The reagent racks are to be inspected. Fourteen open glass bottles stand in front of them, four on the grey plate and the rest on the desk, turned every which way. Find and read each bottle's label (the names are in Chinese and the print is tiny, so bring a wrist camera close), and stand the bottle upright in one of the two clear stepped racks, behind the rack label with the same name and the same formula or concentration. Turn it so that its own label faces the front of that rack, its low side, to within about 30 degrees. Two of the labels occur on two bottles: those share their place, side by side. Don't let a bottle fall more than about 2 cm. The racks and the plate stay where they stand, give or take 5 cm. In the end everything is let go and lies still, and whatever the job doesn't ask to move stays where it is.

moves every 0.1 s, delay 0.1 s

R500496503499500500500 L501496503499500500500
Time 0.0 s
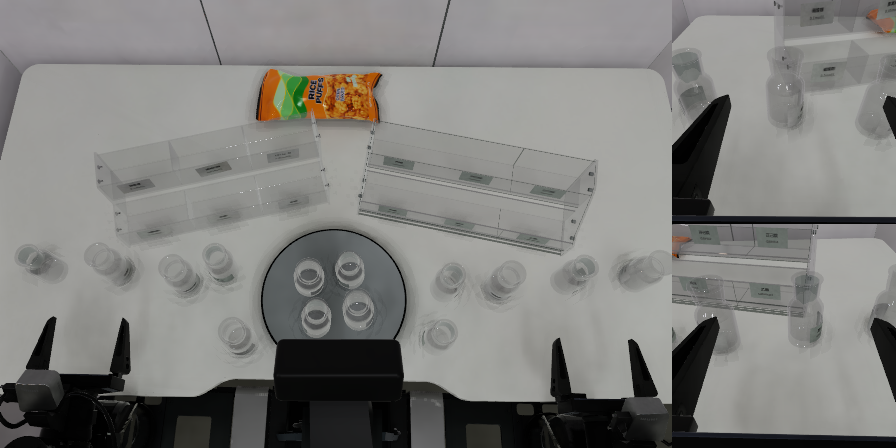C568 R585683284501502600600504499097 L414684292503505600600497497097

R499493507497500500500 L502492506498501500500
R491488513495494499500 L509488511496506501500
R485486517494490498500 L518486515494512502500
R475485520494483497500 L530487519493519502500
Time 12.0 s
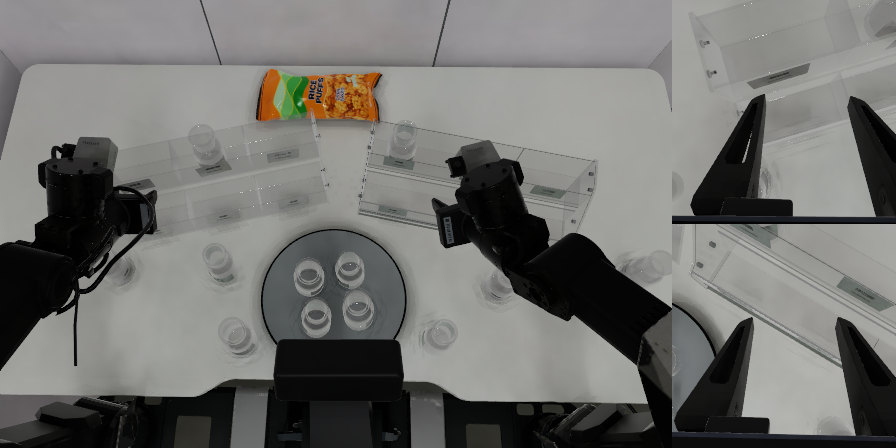C568 R541675331477570567595500532053 L426678335501571570600498501053

R544519458500491501500 L473511465501467500500
R539517463500493501500 L475512466500472500500
R535515469500495501500 L475511470499476500500
R524510479 L482508478499484501500
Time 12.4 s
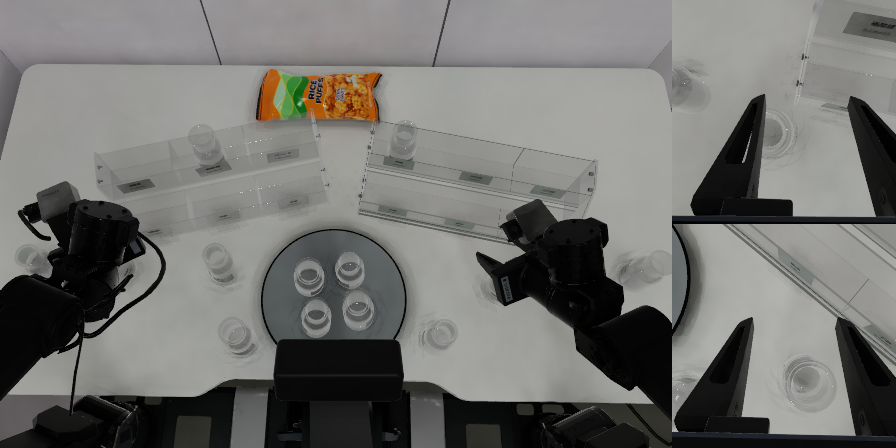C568 R556682315467570563589500547053 L414682322470570565589496546053

R518507487500501500500 L488506485499490501500
R508504494 L495503493499496500500
R504502498 L498501497
hold
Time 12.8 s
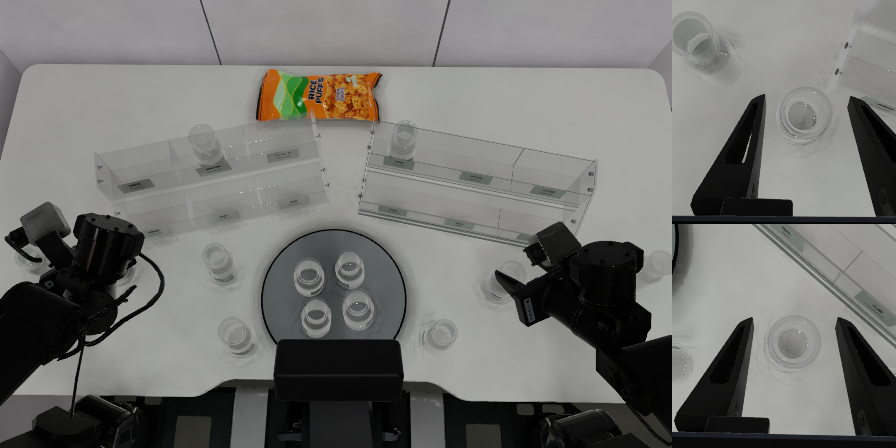C568 R561684311466570563588500548053 L410684317461570560582497556053

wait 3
R501513499499500500500 L500512501
R501525498498499500500 L500523503500499500500
R501528497 L499527501
R501526499 L499526500
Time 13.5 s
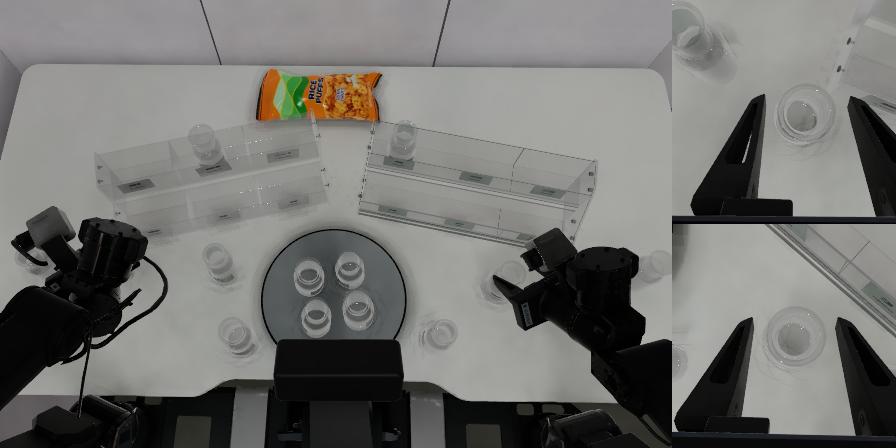C568 R561691310465570562588501548053 L410690318462570560582496557053

R500516500499500500467 L499516499499499501468
R500507500499500500467 L499508499499499501468
R500501501500500500480 L500502500499500501480
R500501501500500500485 L500501500499500500483
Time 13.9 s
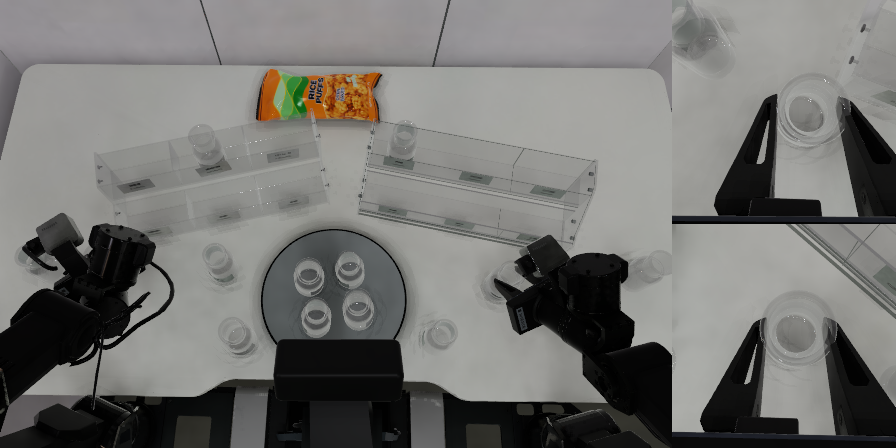C568 R561695310465571562588501548036 L410693317460570560582497557038

R500501501500500500485 L501501501500500500483
R500501501500500500485 L500501501500500500483
R500498501 L500495500
R500496500 L500488500
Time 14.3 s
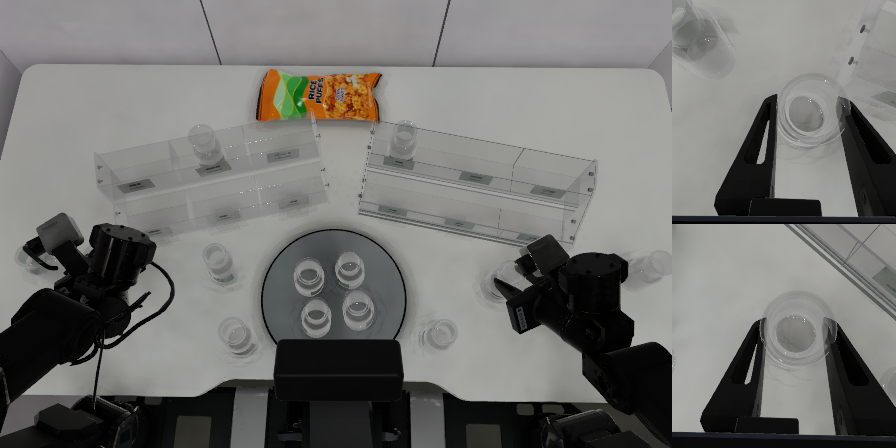C568 R561695310465571562588501548036 L410693317460570559582498557038

R495492501500502500490 L509472505501507500490
R490489503 L516459508502514499490
R481490504501504500490 L532458516503521498490
R476492504501508500490 L545463521504524498490
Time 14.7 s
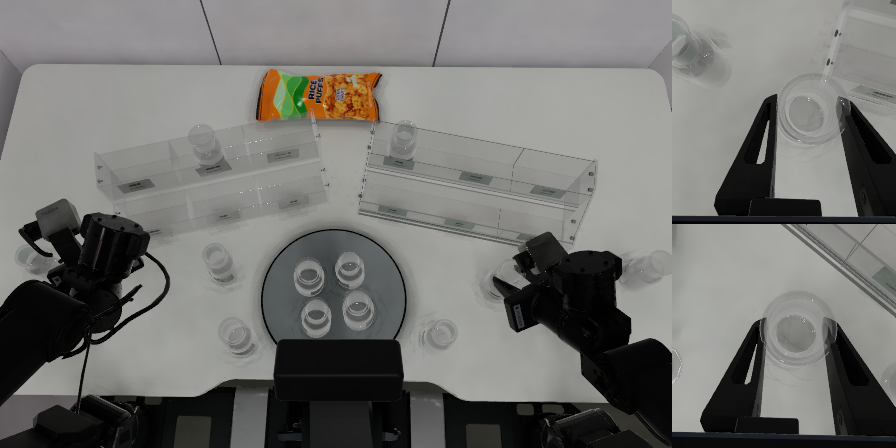C568 R560692311470572563591502541036 L416682320470571564590500543038

R474496503501506500490 L554477524502527498490
R476497502501504500490 L557489525501529499490
R483498502 L556496528501528500490
R487498501501500500490 L555499531500527500490
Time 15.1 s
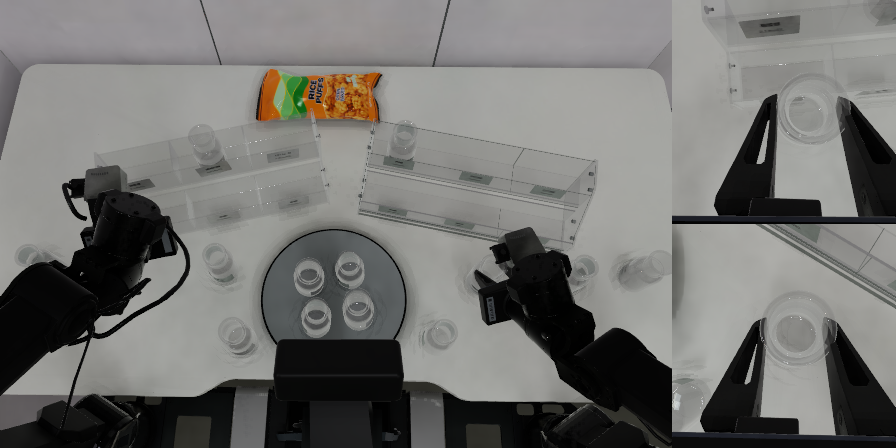C568 R553692311477572565595501533036 L437676329498570571600498504038

R492498501 L546502534500522499490
R494497501 L537506537500518499490
R496496501 L521507529500512500490
R496496501 L509507522500506500490
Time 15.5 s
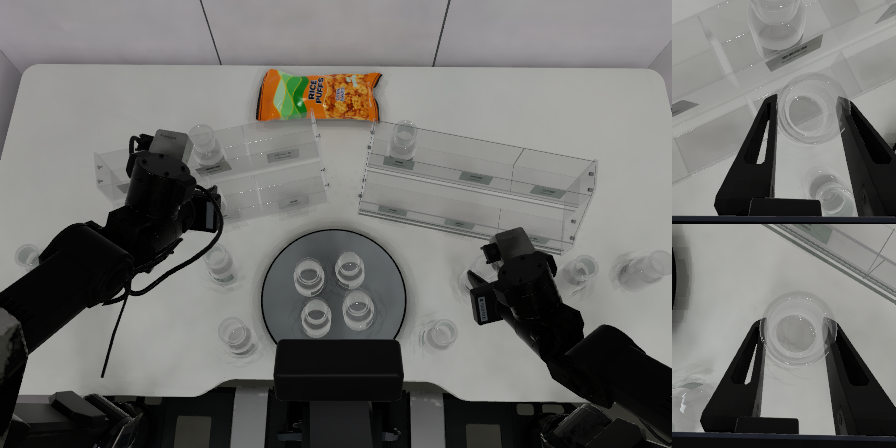C568 R552693311478572565595501531036 L453677341519570569597498476038

R496496501 L502503512
R496496501 L501498506
R497497501 L501497503
R499498500 L501496502
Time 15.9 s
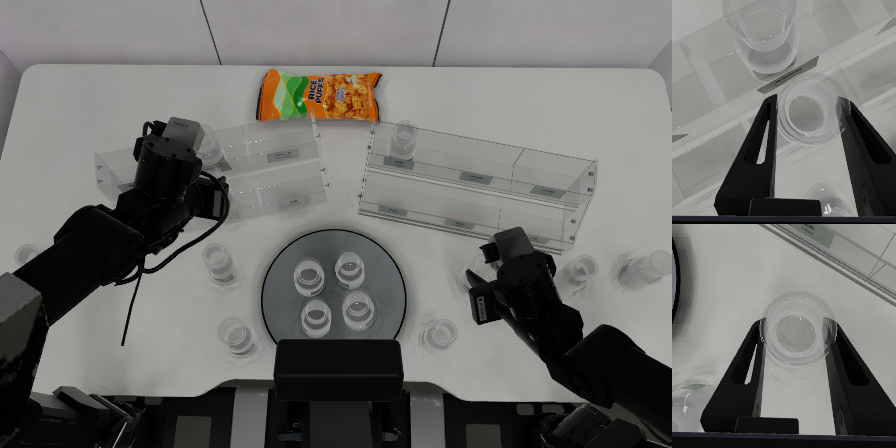C568 R551692312477572566595501532036 L453679343519571568597498475038

L501496502
L501496501
L500497501
L500498501
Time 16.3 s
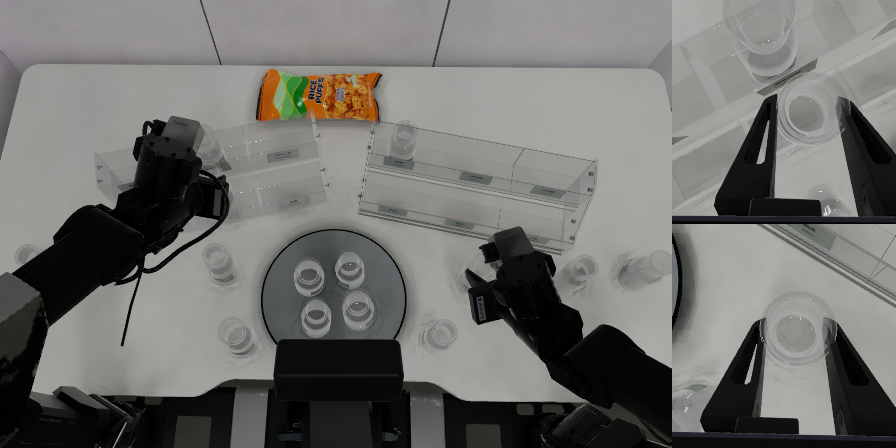C568 R551692312477572566595501532036 L454678344520571568597498474038

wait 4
R500502500 L500501500500500501490
R500504500 L501503501
R500507500 L501507501
R501510499 L500510500
R501509499 L499514499
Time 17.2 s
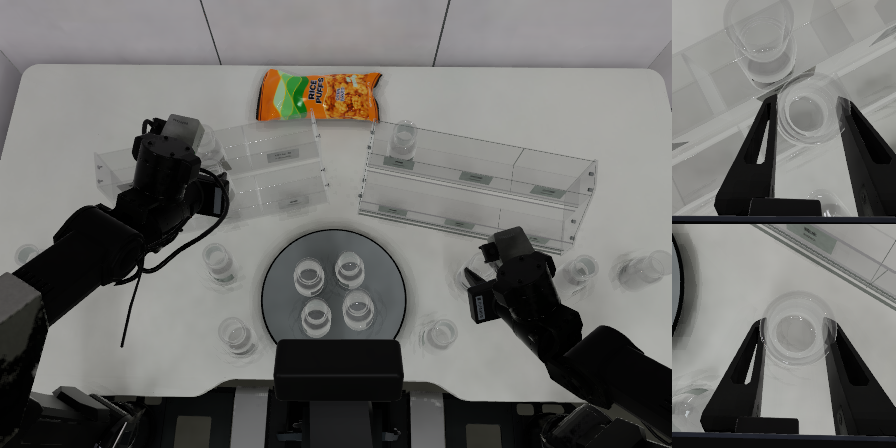C568 R551693312476570567595502532036 L454679344520569569597497474038

R501508499 L499514499
R500505499 L499517499
R500504499 L500519499
R500503499 L499524499
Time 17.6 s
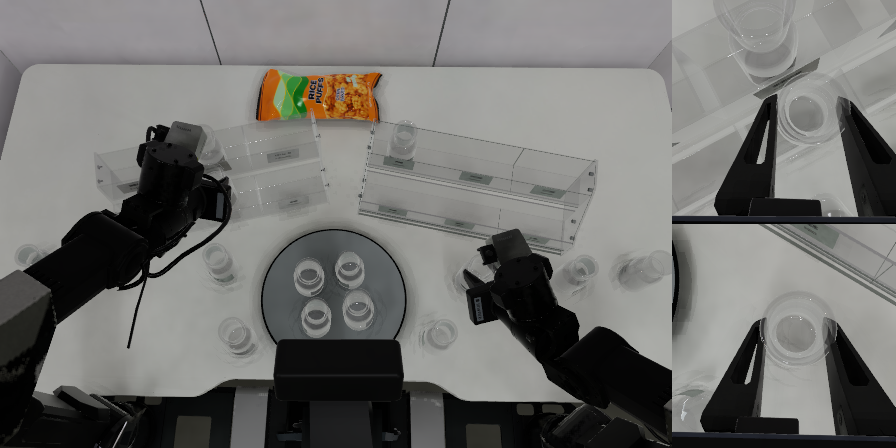C568 R551694312476571567595501532036 L454683345520569569597497474038

R501503499 L499526500
R501502499 L499525499
R501502499 L499521498
L499514498
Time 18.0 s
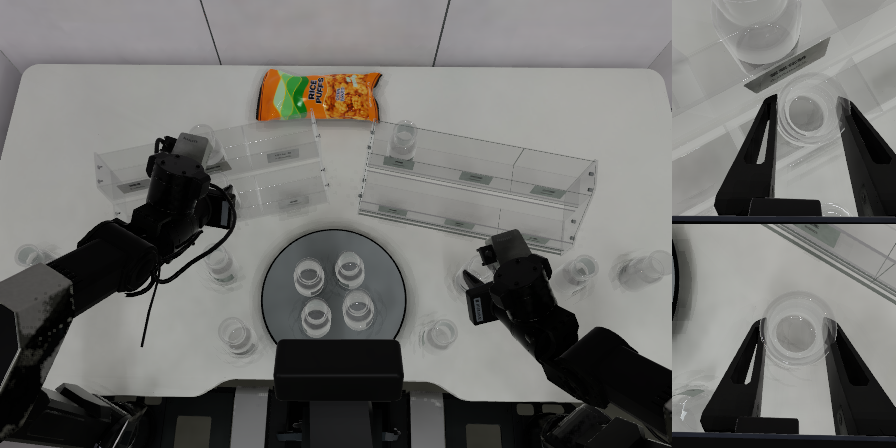C568 R551694312476571567595501532036 L454691345520570569597498474038

L500507499
L500503499
L500503499
L500503500
L500503500
L500502499
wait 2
R500501500500500500514 L499501500500500501514
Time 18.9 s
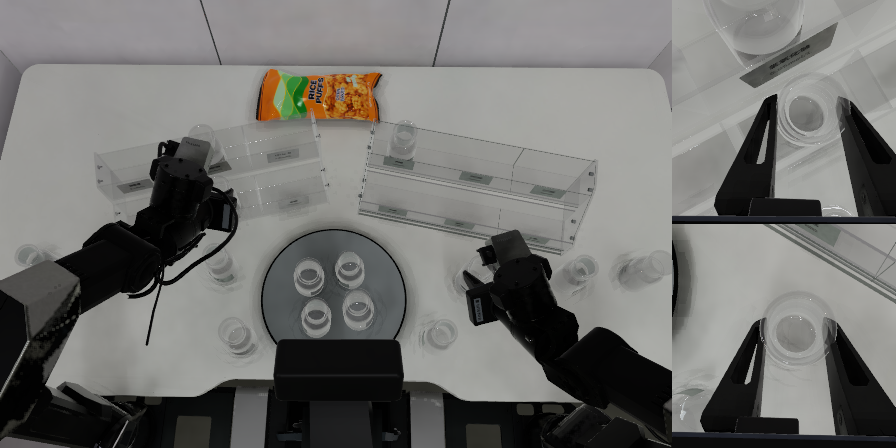C568 R551694312476571566595501532036 L454692345520570568597498474038

R500500500500500500510 L500500499500500501508
R500500500500500500507 L500500499500500501505
R500499500
R501496498 L499495496
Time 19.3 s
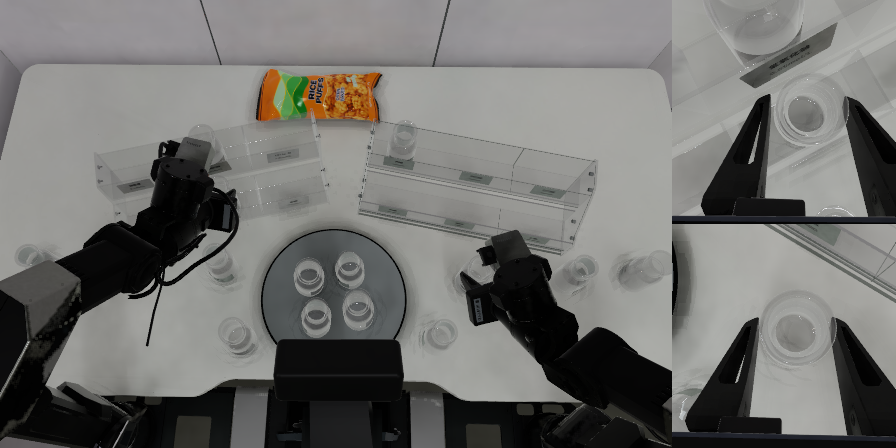C568 R551695312476571566595501532046 L454692345519570569597499474046

R502494496 L498490492
R503486491 L496476484500502499500
R503479488 L495464478501504499500
R503469483502500501508 L506459468502510498507
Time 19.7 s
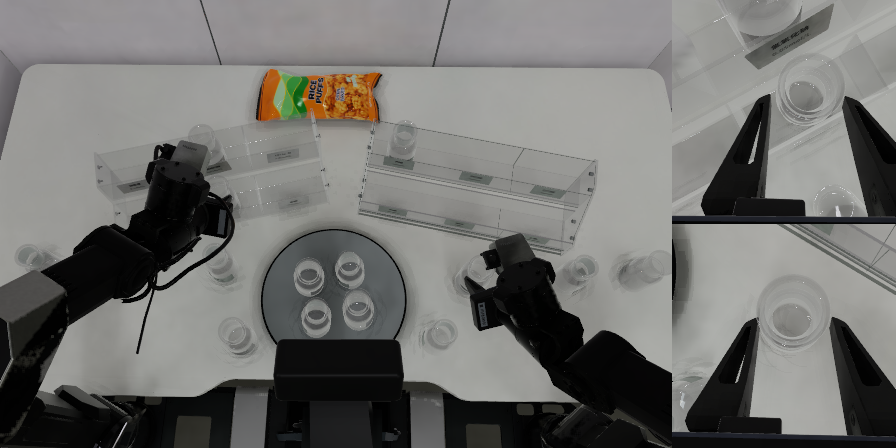C568 R552692309478572566595501532046 L452687339519572566596500473046

R504465479501502501508 L518461459502516497507
R490470473502502502500 L533477457501520497500
R478480470502502502500 L543491459501521497500
R466496470501498500500 L549503459500522497500
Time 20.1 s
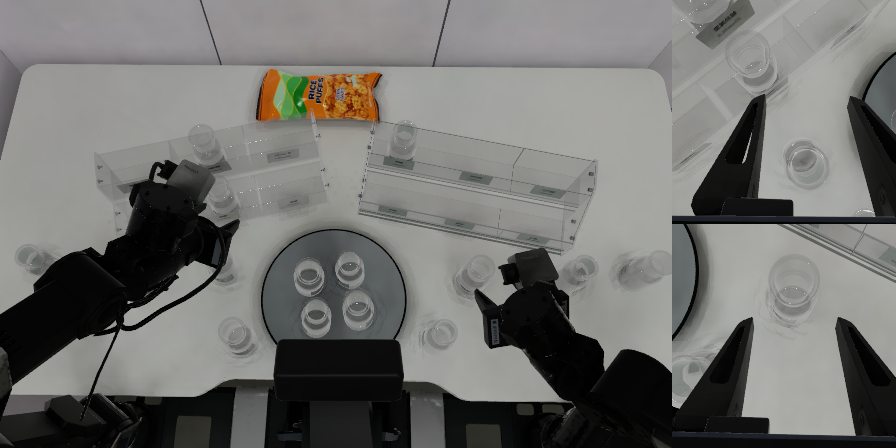C568 R551682299482571568597503523053 L463678324537570561587497450053

R462506475500498499500 L550508458499522498500
R466511480499498498500 L549508459499522498500
R472509483 L550508459499521498500
R482505489 L544509463499518499500
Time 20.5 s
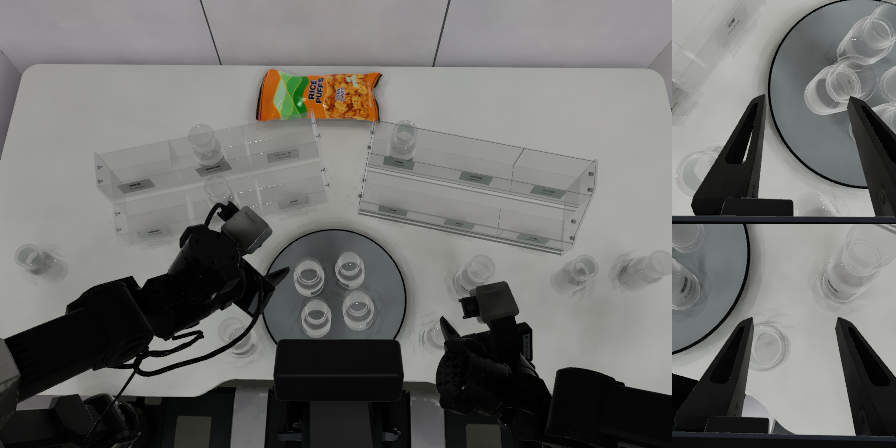C568 R539684291482571568597503523053 L482680308555569547569494428053

R488502493500499499500 L539509467499515500500
R495500497 L527507477499510500500
R497499498 L519506485499506500500
L509502494
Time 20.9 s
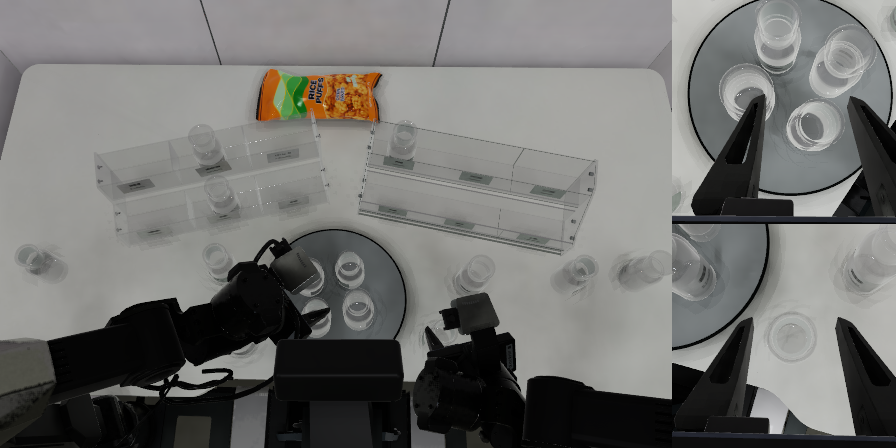C568 R536685289482572567597502524053 L493682299562569538557493418053

L504501497
hold
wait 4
L498503497503499499500
L496506494507499498500
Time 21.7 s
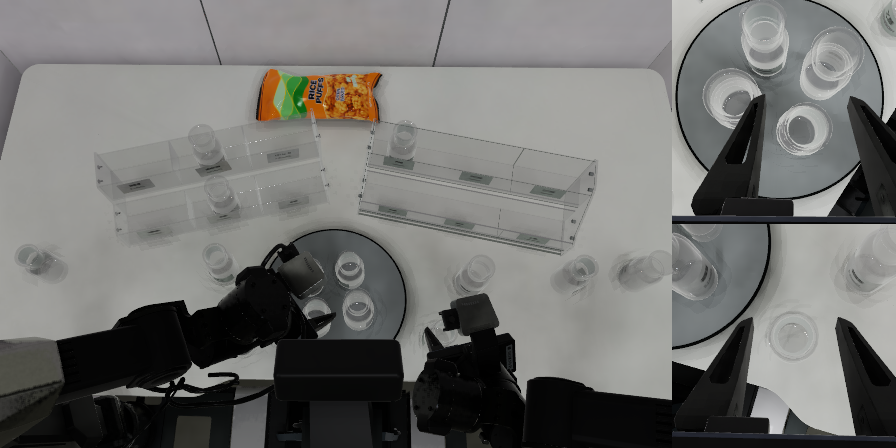C568 R536685289482571568597502524053 L495682298563568538557493418053

R500512500 L496517493505501499500
R499524500501500499500 L497524495
R501529500 L497524498
R502526500 L497523498
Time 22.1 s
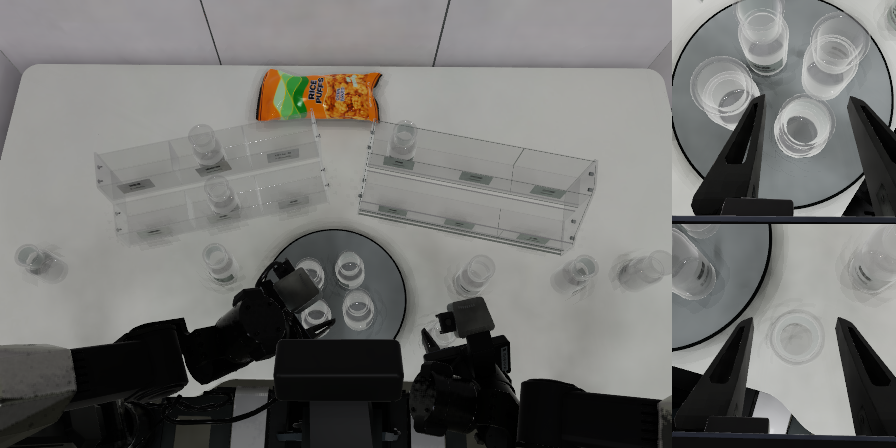C568 R535690289482571568597502524053 L494688297564564542557496418053

R502515500500500500467 L498513499500500501468
R502506500500500500467 L498506499499500501468
R501501500500500500480 L499502500500500501481
R501501500500500500487 L500501500500500501486
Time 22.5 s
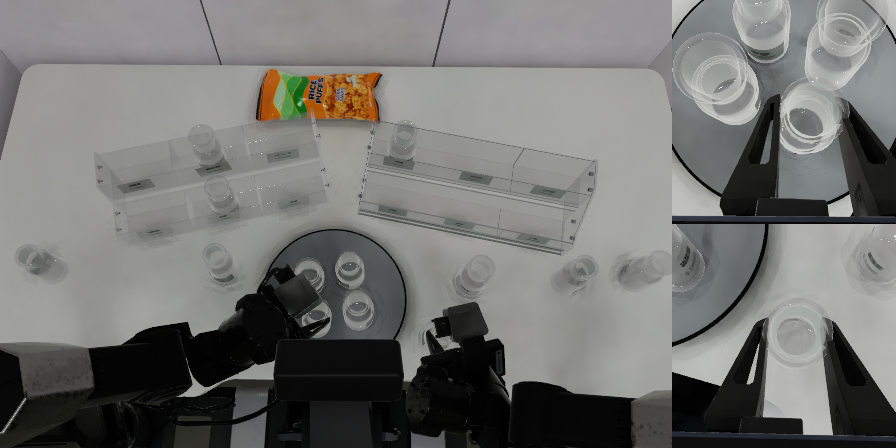C568 R536695289482571568597501524034 L494692296564565542557496418035

R501501500500500500487 L500500500500500500486
R501501500500500500487 L500500500500500500486
R501498500 L500494500
R502495500 L500487500
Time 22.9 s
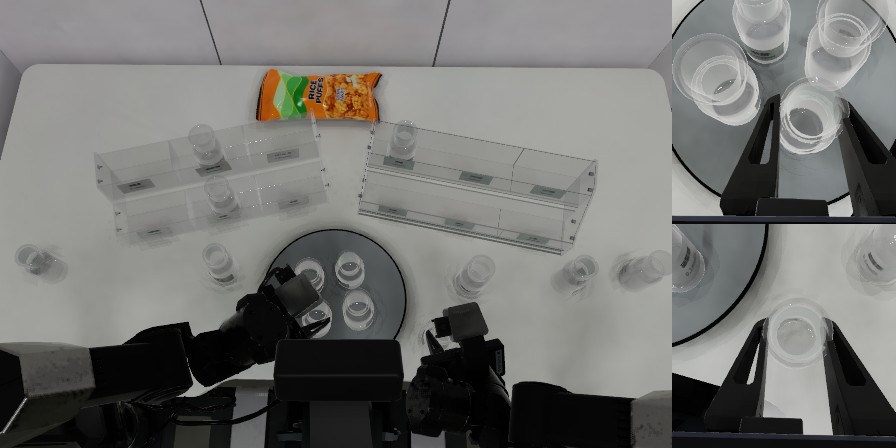C568 R536695289482571569597501524034 L494692296563565541557497418035

R506492503500497500490 L501468500500501499490
R510489505500494500490 L501451500501502498490
R518490509500490502490 L504433502502503495490
R523493511500486503490 L504427503502503495490
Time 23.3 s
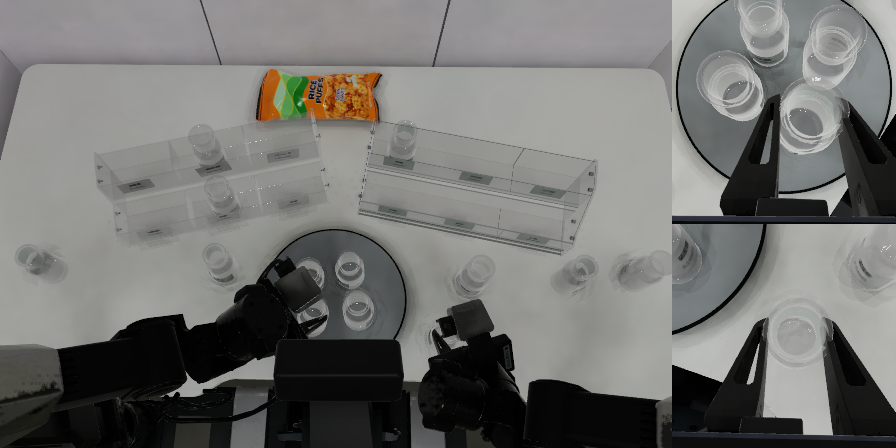C568 R538693290478572566594498533034 L493682296562568539556498417035

R528496513501484504490 L513433516502502496490
R529497514501482503490 L522442528502503496490
R531499516501483503490 L533476542501502498490
R531499517501484503490 L540506550500502499490
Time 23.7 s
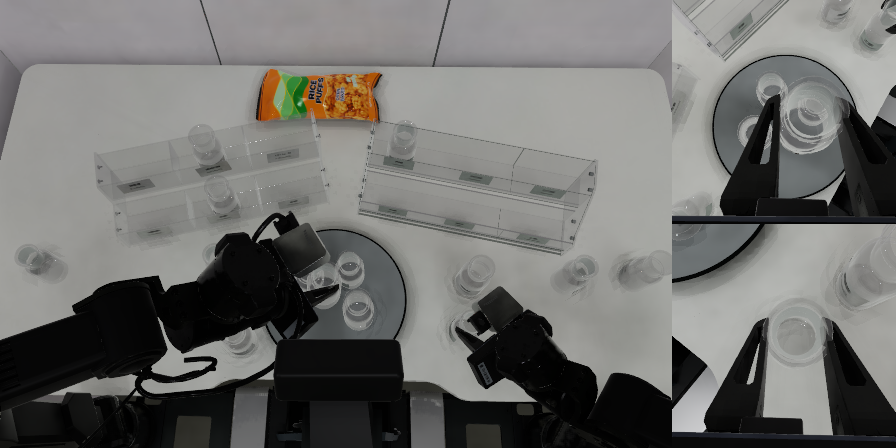C568 R547692293455572553576500565034 L500655304569562538550497414035

R532500517501482502490 L546531544499502502490
R535502517501480502490 L550538537499502502490
R535503518500481502490 L554540509499503501490
R535502519499482502490 L554540489500503500490
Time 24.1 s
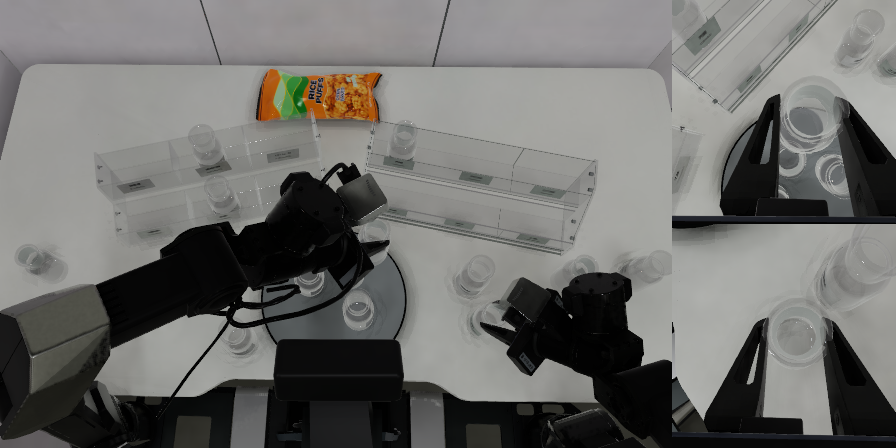C568 R555694296441571538551497586034 L518666317570562536548497412035

R532503518498488503490 L549545471500505501490
R526503516497495502490 L541548468500505501490
R516502509498497501490 L527552476499504501490
R511502506499499500490 L516553485
